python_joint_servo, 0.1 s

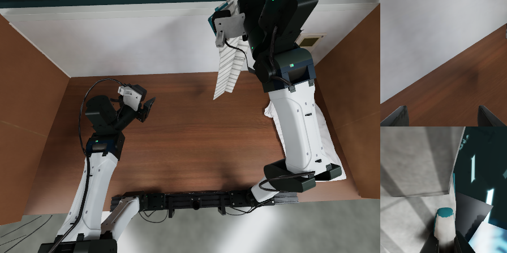R joints 17 106 134 -29 17 -111, 506 -138 566, 100 1 -3, 2 37 93, 11. L joints 1 69 54 -5 32 22, 383 177 319, 82 -50 -28, -56 -81 -18, 50. Camera 62 26 804, 37 -1 -93, -4 -100 -1
right.servo_j([0.303, 1.844, 2.330, -0.513, 0.297, -1.945])
right.gripper.move(0.011)
left.servo_j([0.020, 1.206, 0.938, -0.086, 0.552, 0.390])
left.gripper.move(0.050)

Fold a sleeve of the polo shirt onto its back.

right.gripper.move(0.000)
